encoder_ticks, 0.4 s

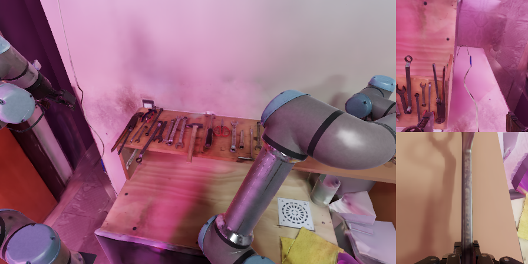R joints 45 -62 76 -104 -90 -120, 574 -698 340, 0 0 -100, -97 24 0, 16. L joints 73 -126 112 -102 -80 -16, 373 382 576, 48 2 -88, -4 100 1, 88. Camera -237 -186 1029, 76 12 -63, 15 -99 0
2560,1342,2914,863,1022,677,16,2878,610,3322,885,1133,1864,88

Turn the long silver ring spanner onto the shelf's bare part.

2543,1345,2912,861,1022,638,0,2878,610,3322,885,1133,1864,88
